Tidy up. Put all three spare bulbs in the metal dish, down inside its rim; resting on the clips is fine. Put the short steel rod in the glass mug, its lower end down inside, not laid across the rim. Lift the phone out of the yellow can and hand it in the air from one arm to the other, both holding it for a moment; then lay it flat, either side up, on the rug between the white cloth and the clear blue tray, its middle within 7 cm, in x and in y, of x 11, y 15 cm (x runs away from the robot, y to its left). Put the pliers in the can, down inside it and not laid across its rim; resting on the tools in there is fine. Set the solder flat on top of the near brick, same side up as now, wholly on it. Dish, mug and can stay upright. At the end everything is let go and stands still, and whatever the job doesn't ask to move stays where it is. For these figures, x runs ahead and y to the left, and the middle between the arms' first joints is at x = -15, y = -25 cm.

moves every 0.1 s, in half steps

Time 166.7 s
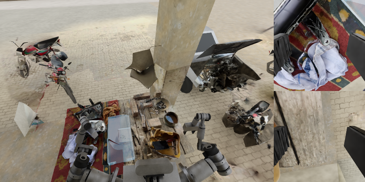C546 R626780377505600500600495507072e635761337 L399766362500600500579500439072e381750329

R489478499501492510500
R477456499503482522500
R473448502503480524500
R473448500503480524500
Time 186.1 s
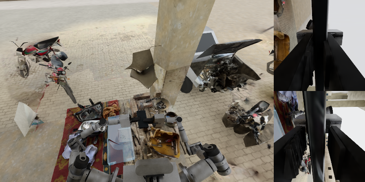C546 R514727378400504496496400501028e613767331 L506728384599496512496400500009e373735335

R500500500501500502519
hold
hold
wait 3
R515478502 L470478497
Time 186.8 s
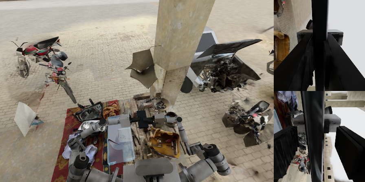C546 R515726378400503496496400501047e613767331 L505727384599496512496400501009e372734335

R528454504 L439456494
R518470503e516488524 L461472497
R504492501e512494511 L490492501
hold
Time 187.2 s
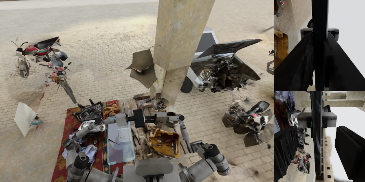C546 R518721379400503496497400500047e616766334 L498722383599496512496400500009e366731332

hold
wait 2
L492510500499498503492e492498494
L466538500500494508492e473490479
L434574497502492518492e449476457
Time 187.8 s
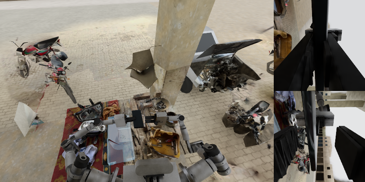C546 R518721379400503496497400501047e616766334 L494727383599500515500400500009e362728329

L405608492500488527492e431460440
L378630479498486534492e420440424
L359644458496488541492e419420416
L346646437495490545492e429400413
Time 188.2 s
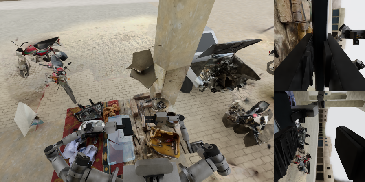C546 R518721379400503496497400501047e616766334 L467755376594527523527404501009e347714314

L336638417492494549492e441380418
L334624399488498550492e460370426
L341604386486500548492e479366440
L355580384485502545492e497368457
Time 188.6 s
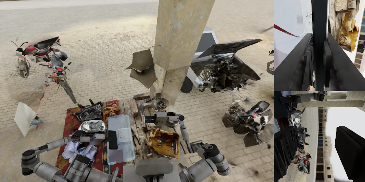C546 R518721379400503496497400501047e616766334 L433778355578559521559420508009e340688300

L373558389483504541492e511380474
L398538402485504534492e517400486
L426524423489504524492e518428497
L457514455492504513492e513460500
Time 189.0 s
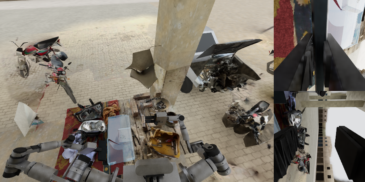C546 R518721379400503496497400501047e616766334 L414786337564576512575435513009e342670297

L484504484e504486499
L496500499
hold
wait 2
L504512499
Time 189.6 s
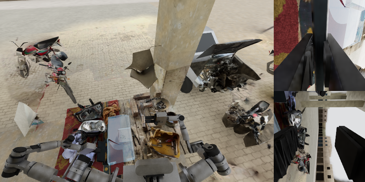C546 R518721379400503496497400501047e616766334 L413786336563577511576436513009e343668297

L506524500
L506516500
L506516498
L506522500
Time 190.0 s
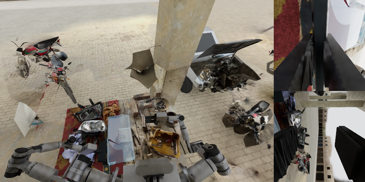C546 R518721379400503496497400501047e616766334 L414791336563577511576436513009e341673298

L504514501
L506516500
L506524500
L506516500502500499492e493524492
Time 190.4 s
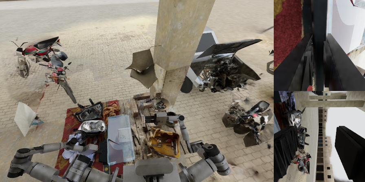C546 R518721379400503496497400501047e616766334 L415794336563577512576436513009e340678298

L497504499502500499514e494510487
L489500493500500500512
L488500495498498501516
L489500497498500501512
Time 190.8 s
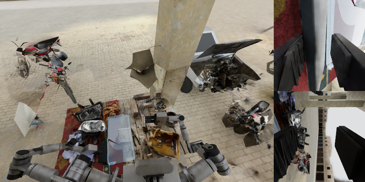C546 R518721379400503496497400501047e616766334 L414795336563577512576436513032e340678296

L489502499500500500516
L492502500500500500513
L493504498500500500516
L494506500501500502513
